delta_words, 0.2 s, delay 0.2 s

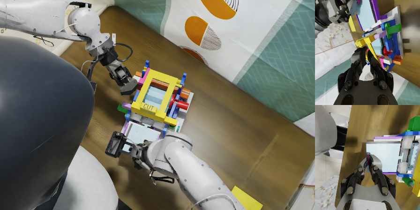R -72 979 182, -47 87 17, 35 1 94, 3. L -85 898 369, 49 67 -56, -42 74 52, 0. Camera 1105, 0 94 33, 100 0 0

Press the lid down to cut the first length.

R right 16 up 20 near 17 tipaway 1 cw 1 tipleft 2 close 3 L left 49 down 19 away 40 tipnear 1 ccw 5 tipright 1 open 1
